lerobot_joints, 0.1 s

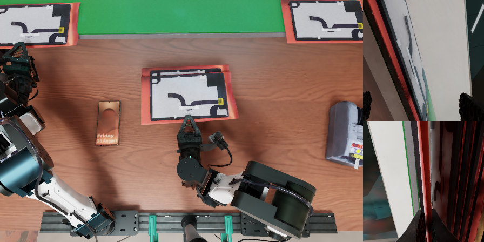R joints 65 106 29 70 60 95, 291 8 158, 100 6 -6, -6 -3 -100, 7. L joints 36 115 57 58 35 -77, 478 493 210, 100 4 0, 1 -24 97, 76. Camera 24 29 910, 33 0 -94, 1 -100 0
{"right_j1.pos": 64.6, "right_j2.pos": 105.6, "right_j3.pos": 28.8, "right_j4.pos": 70.2, "right_j5.pos": 59.9, "right_j6.pos": 95.2, "right_grip.pos": 7, "left_j1.pos": 36.1, "left_j2.pos": 115.4, "left_j3.pos": 57.3, "left_j4.pos": 58.5, "left_j5.pos": 35.1, "left_j6.pos": -76.8, "left_grip.pos": 79}

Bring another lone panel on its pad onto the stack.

{"right_j1.pos": 64.2, "right_j2.pos": 108.1, "right_j3.pos": 28.6, "right_j4.pos": 72.2, "right_j5.pos": 59.0, "right_j6.pos": 95.3, "right_grip.pos": 26, "left_j1.pos": 32.9, "left_j2.pos": 121.0, "left_j3.pos": 65.2, "left_j4.pos": 54.9, "left_j5.pos": 31.7, "left_j6.pos": -91.7, "left_grip.pos": 65}
